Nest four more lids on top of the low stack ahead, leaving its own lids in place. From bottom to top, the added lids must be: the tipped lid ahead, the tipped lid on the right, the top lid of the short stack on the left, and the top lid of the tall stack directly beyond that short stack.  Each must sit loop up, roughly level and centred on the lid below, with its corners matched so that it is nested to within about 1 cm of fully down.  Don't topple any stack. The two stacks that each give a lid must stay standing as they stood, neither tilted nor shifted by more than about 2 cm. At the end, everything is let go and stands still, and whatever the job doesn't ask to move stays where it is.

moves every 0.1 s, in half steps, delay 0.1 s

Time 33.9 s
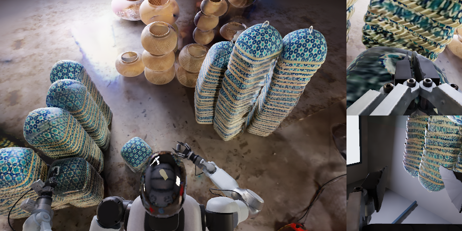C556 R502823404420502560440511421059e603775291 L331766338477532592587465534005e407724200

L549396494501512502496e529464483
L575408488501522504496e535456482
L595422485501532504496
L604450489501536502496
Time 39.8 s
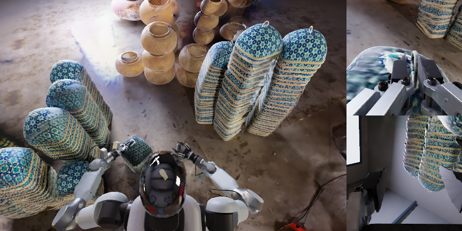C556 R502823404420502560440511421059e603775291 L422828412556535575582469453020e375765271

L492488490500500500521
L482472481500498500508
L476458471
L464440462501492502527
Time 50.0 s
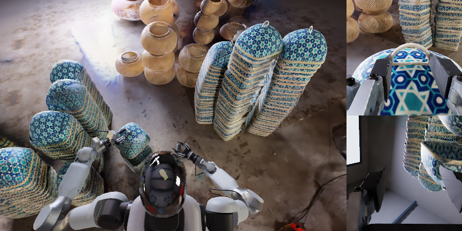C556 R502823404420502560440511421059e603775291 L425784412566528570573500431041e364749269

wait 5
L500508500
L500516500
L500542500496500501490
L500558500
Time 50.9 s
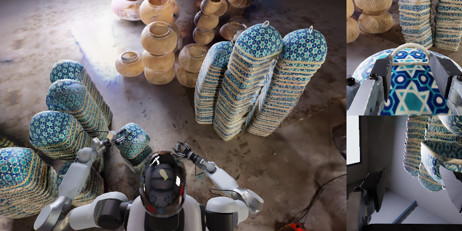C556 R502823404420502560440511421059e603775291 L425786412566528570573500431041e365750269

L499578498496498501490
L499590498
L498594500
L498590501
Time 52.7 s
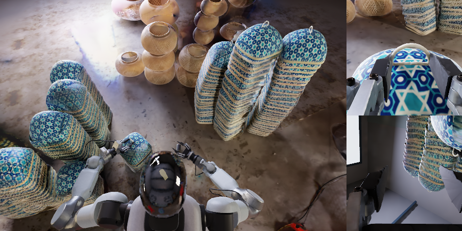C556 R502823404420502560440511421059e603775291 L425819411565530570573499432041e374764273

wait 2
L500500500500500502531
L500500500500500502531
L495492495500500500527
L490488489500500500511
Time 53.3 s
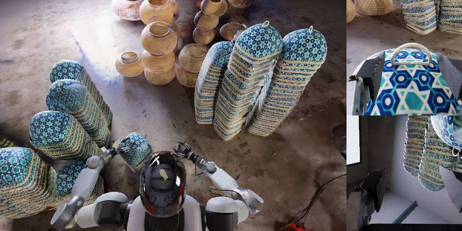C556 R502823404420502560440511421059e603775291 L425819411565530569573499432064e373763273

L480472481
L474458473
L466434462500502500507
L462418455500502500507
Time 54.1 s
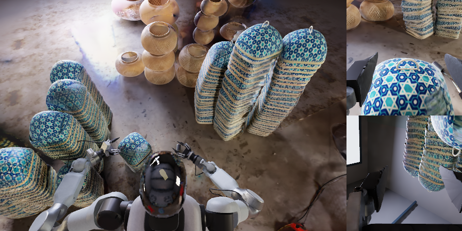C556 R502823404420502560440511421059e603775291 L413798400565531570574499432076e364745261

L498484491
L500492498
hold
hold
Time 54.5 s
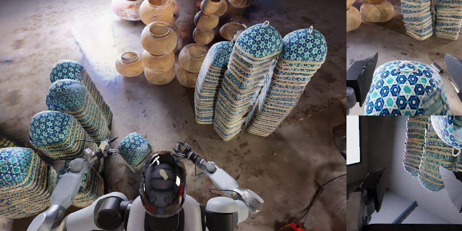C556 R502823404420502560440511421059e603775291 L413795398565531570573500432076e363742259

hold
hold
hold
hold
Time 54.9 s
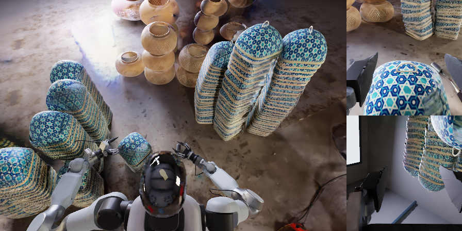C556 R502823404420502560440511421059e603775291 L413795398565531570573500432076e363742259

hold
hold
hold
hold
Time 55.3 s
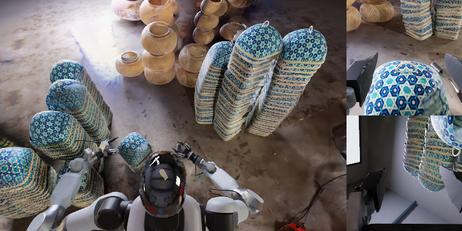C556 R502823404420502560440511421059e603775291 L413795398565531570573500432076e363742259

hold
hold
hold
hold
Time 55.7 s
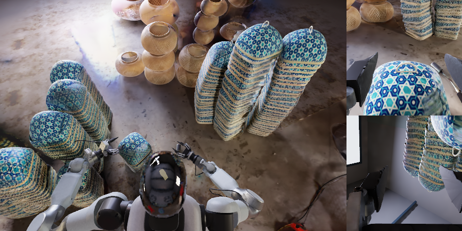C556 R502823404420502560440511421059e603775291 L413795398565531570573500432076e363742259

done
